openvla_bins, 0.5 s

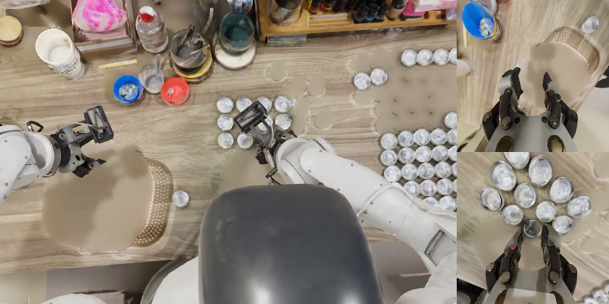R 89 -24 1342, -27 -21 94, 79 -61 9, 37. L -287 -1 1256, 41 -5 91, 43 89 -14, 42. Camera 1342, 0 -16 -99

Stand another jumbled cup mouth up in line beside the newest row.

128 128 129 128 126 128 92 128 128 128 128 128 128 89
